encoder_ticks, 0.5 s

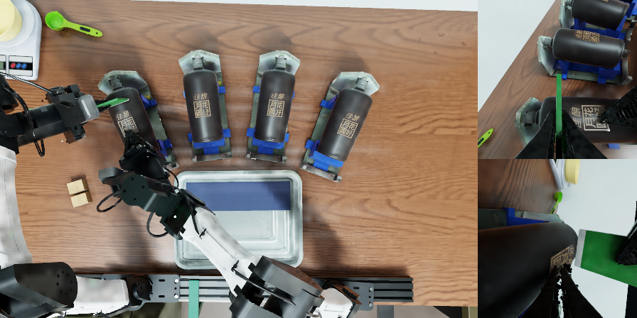R joints 61 130 86 25 23 -87, 380 253 140, 79 54 -31, 21 24 95, 0. L joints 22 113 98 -63 53 91, 433 285 207, 43 -69 -58, -90 -37 -23, 4. Camera 301 6 851, 4 0 -100, 3 -100 0
2740,3532,3029,2330,2313,1064,0,2296,3336,3167,1334,2654,3089,4

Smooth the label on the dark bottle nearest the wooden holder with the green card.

2740,3494,3027,2322,2313,1065,0,2297,3278,3169,1334,2653,3089,0
